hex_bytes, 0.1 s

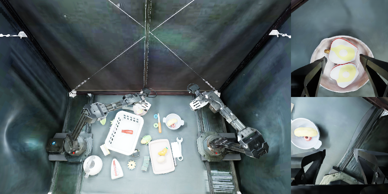R 360 1046 457, -7 99 13, 86 -1 51, 54. L -4 1216 526, 11 98 19, 87 0 -49, 59. Camera 1247, 2 89 45, 100 -2 0

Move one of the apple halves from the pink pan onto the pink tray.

8008008008008008001A47FC7FE808800800800007
